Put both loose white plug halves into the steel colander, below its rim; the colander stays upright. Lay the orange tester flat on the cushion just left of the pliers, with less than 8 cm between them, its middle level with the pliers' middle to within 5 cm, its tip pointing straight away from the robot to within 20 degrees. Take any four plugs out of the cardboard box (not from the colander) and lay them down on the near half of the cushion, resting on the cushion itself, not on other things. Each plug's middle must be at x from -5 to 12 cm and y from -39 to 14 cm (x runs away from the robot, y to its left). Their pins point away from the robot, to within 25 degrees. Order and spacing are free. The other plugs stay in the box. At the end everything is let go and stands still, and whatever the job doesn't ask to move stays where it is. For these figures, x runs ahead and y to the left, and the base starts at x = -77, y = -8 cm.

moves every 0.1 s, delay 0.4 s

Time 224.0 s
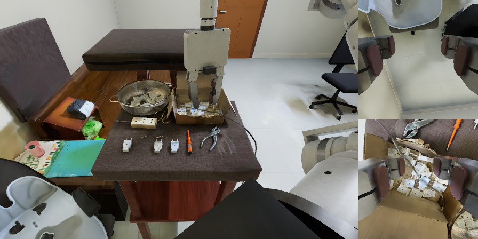C540 R523604397502600494411499455065e583492351 L342636261504600496599495490102e336592220 E465540

R523497506505459509500
R521498507505461508500
R519498507506463508500e537516495
R510506504504479505500e522509495
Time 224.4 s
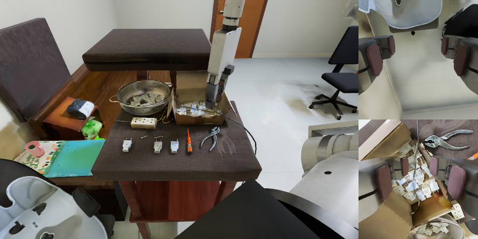C540 R533604396494600497450494414055e603494350 L342636261504600496599495490102e336592220 E465540

R504513501501495501500
R501508500
hold
hold
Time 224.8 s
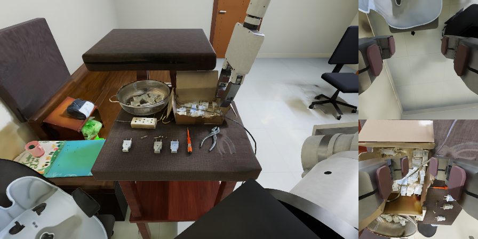C540 R540603399483599499505500400054e621502348 L342636262504600496599495490102e336592220 E465540

hold
hold
hold
hold
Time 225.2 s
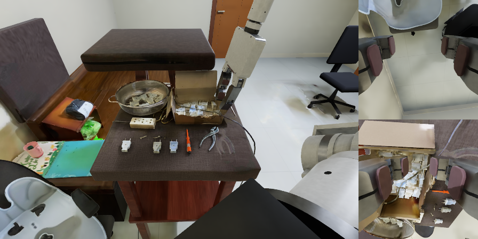C540 R541606399483598499508501400056e623503348 L342636261504600496599495490102e336592220 E465540

R500500500500500500505
hold
hold
hold
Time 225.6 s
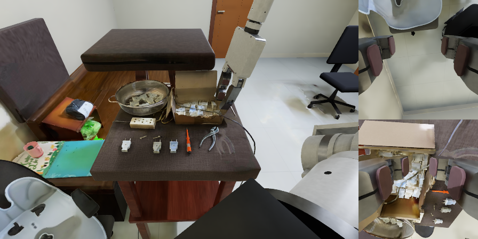C540 R541606399483598499508501400054e623503348 L342636261504600496599495490102e336592220 E465540

hold
hold
hold
hold
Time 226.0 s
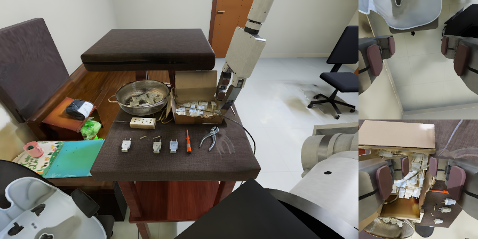C540 R541606399483598499508501400053e623503348 L342636261504600496599495490102e336592220 E465540

hold
hold
hold
hold
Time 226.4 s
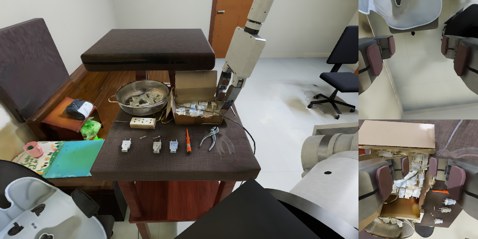C540 R541606399483598499508501400053e623503348 L342636261504600496599495490102e336592220 E465540

hold
hold
hold
hold
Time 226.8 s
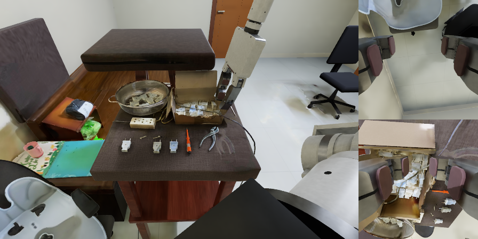C540 R541606399483598499508501400052e623503348 L342636261504600496599495490102e336592220 E465540

hold
hold
hold
hold
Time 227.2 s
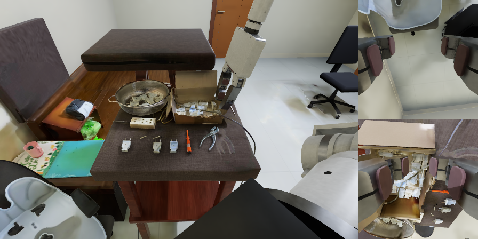C540 R541606399483598499508501400052e623503348 L342636261504600496599495490102e336592220 E465540

hold
hold
hold
hold
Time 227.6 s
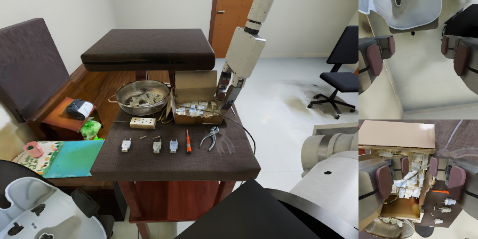C540 R541606399483598499508501400052e623503348 L342636261504600496599495490102e336592220 E465540

hold
hold
hold
hold
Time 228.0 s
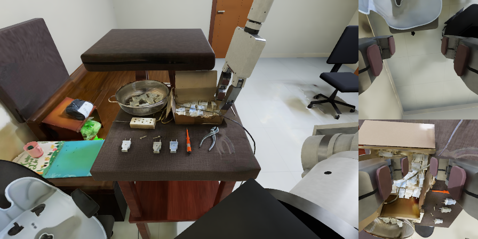C540 R541606399483598499508501400052e623503348 L342636261504600496599495490102e336592220 E465540

hold
hold
hold
hold
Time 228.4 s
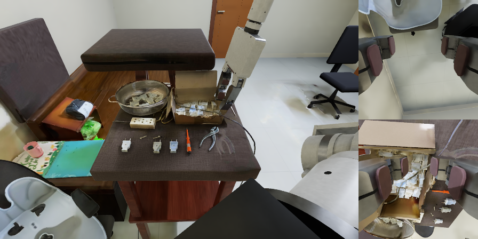C540 R541606399483598499508501400052e623503348 L342636261504600496599495490102e336592220 E465540

hold
hold
hold
hold
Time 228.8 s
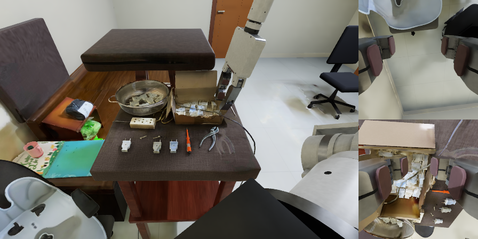C540 R541606399483598499508501400053e623503348 L342636261504600496599495490102e336592220 E465540

hold
hold
hold
hold
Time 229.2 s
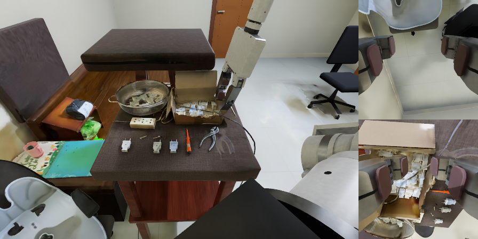C540 R541606399483598499508501400055e623503348 L342636261504600496599495490102e336592220 E465540

hold
hold
hold
hold
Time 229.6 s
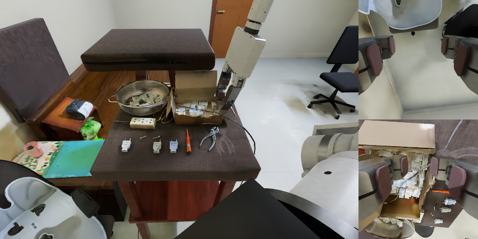C540 R541606399483598499508501400055e623503348 L342636261504600496599495490102e336592220 E465540

hold
hold
hold
hold
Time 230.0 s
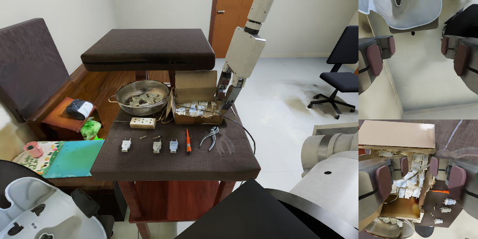C540 R541606399483598499508501400056e623503348 L342636261504600496599495490102e336592220 E465540

hold
hold
hold
hold
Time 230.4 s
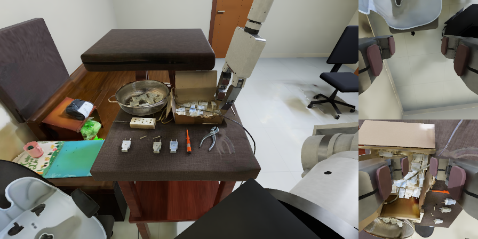C540 R541606399483598499508501400056e623503348 L342636261504600496599495490102e336592220 E465540

hold
hold
hold
hold
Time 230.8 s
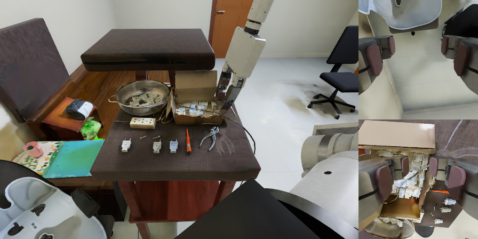C540 R541606399483598499508501400056e623503348 L342636261504600496599495490102e336592220 E465540

hold
hold
hold
hold
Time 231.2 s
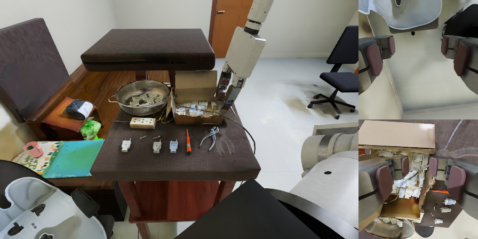C540 R541606399483598499508501400055e623503348 L342636261504600496599495490102e336592220 E465540

hold
hold
hold
hold
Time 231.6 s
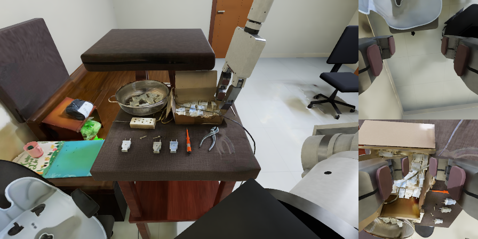C540 R541606399483598499508501400052e623503348 L342636261504600496599495490102e336592220 E465540

hold
hold
hold
hold
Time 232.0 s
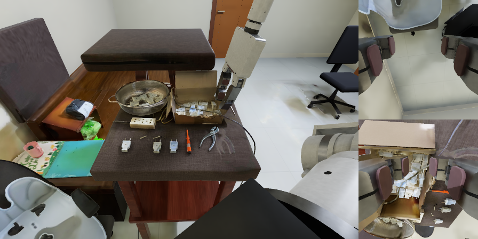C540 R541606399483598499508501400052e623503348 L342636261504600496599495490102e336592220 E465540

hold
hold
hold
hold
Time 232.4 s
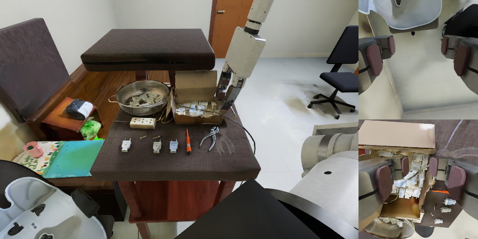C540 R541606399483598499508501400051e623503348 L342636261504600496599495490102e336592220 E465540

hold
hold
hold
hold
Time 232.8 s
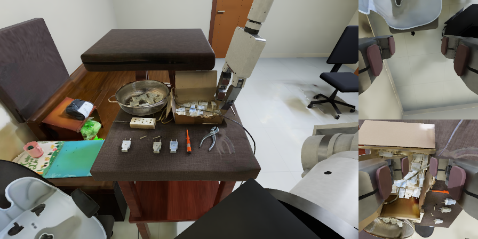C540 R541606399483598499508501400051e623503348 L342636261504600496599495490102e336592220 E465540

hold
hold
hold
hold
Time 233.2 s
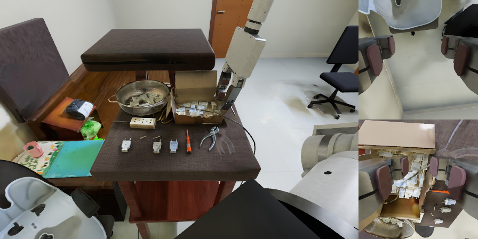C540 R541606399483598499508501400052e623503348 L342636261504600496599495490102e336592220 E465540

hold
R498508500499499500492
R495517501499498500495
R496517501499499499506
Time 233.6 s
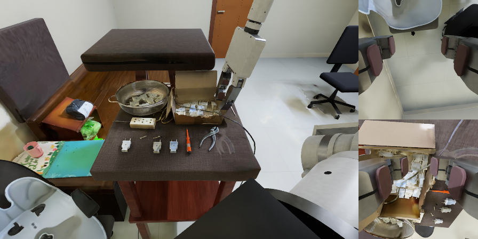C540 R541606399483598499508501400054e623503349 L342636261504600496599495490102e336592220 E465540

R498514500
R498511500
R499508499
R500504499
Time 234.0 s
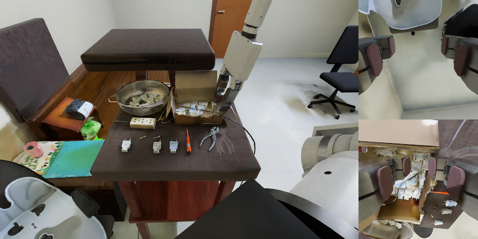C540 R539610400482598498510500400046e622504350 L342636261504600496599495490102e336592220 E465540

hold
hold
hold
hold
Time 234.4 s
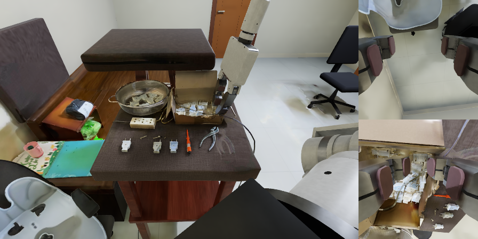C540 R538614400483599498511500401044e621504351 L342636261504600496599495490102e336592220 E465540

R501502499
R501503498
R500502499500500500495
R500501500500500500495
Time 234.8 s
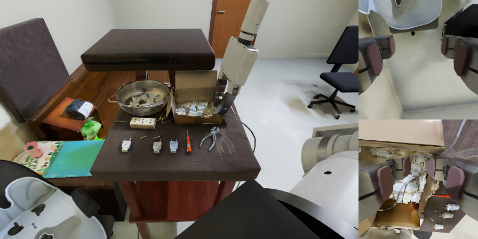C540 R538614400483599498511500401044e621504351 L342636261504600496599495490102e336592220 E465540

R500501500500500500496
hold
hold
R500500500500500500494
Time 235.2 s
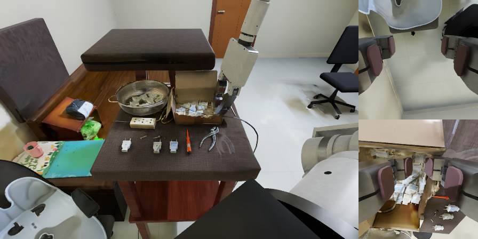C540 R539615400483599498511500401037e621505351 L342636261504600496599495490102e336592220 E465540

R500500500500500500495
hold
hold
hold
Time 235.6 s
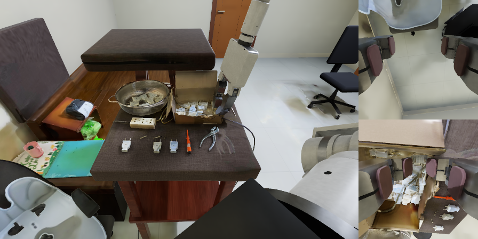C540 R539615399483599498511500401024e621505351 L342636261504600496599495490102e336592220 E465540

R500498500
R500496500
R500492503
R500488506
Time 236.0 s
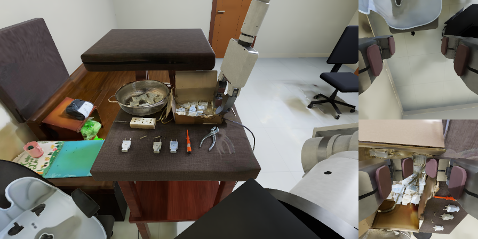C540 R539616399483599498511500401024e621505351 L342636261504600496599495490102e336592220 E465540

R500477506
R499468506
R498463504
R499460502
R499476501
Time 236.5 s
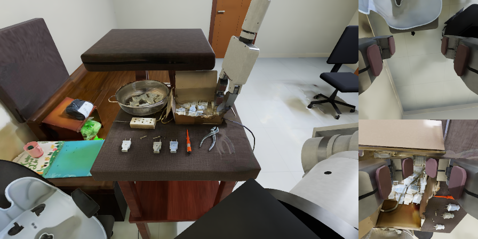C540 R540611401484599497509499400024e620503351 L342636261504600496599495490102e336592220 E465540

R498493501
R500499500
hold
hold
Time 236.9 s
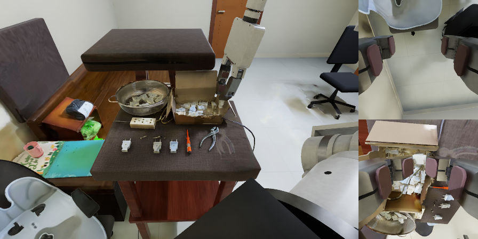C540 R539597402483599498510499400024e617500350 L342636261504600496599495490102e336592220 E465540

R502494493499506499500
R504488485497513498500
R505496471494525497500
R505507460492535495500
R506510457492537493500
R506509458493538493500
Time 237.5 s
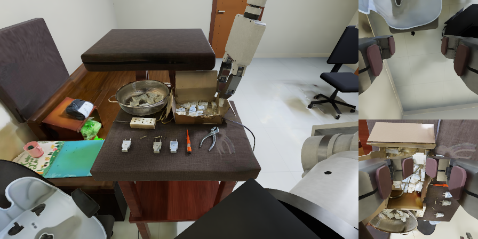C540 R540595400484599497503497400024e617499348 L342636261504600496599495490102e336592220 E465540

R506510460493538492500
R506510462493538492500e488479475
R507512461495535492500e490478472
R508512460496532492500
